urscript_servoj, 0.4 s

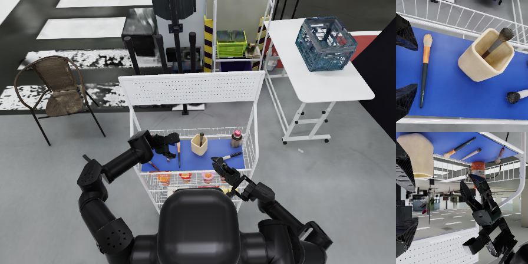R joints 0 -45 34 -104 55 -10 -13, 468 -76 184, 70 71 0, 0 0 100, 53. L joints -68 43 -84 -87 23 37 -40, 585 139 112, 30 -38 -88, -95 -15 -26, 53. Camera -97 -11 1277, 57 1 -82, -2 -100 -2
servoj([0.0074, -0.7915, 0.5998, -1.8214, 0.9669, -0.1755, -0.2268]) # right
rq_move(103) # right
servoj([-1.1912, 0.7438, -1.4651, -1.5223, 0.4091, 0.6420, -0.6989]) # left
rq_move(103) # left

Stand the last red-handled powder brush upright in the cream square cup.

servoj([-0.0007, -0.8130, 0.6646, -1.8530, 1.5273, 0.0520, -0.2615]) # right
servoj([-1.3388, 0.7305, -1.7514, -1.2590, 0.0209, 0.0644, -1.0568]) # left
rq_move(102) # left
